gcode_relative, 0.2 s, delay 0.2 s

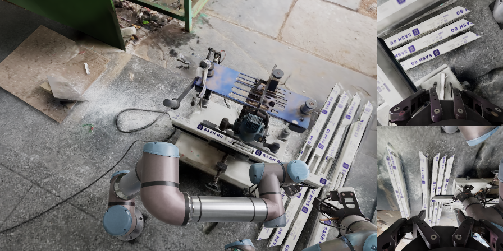R 368 -375 426, 49 -2 -87, 3 100 -1, 88. L 445 -215 141, 5 7 -100, -83 55 0, 36. Camera 69 15 1253, 39 19 -90, 44 -90 0

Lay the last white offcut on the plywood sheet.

T2 G91 G1 X0.0 Y0.0 Z0.0 A-0.1 B0.0 C-0.2 S0.0
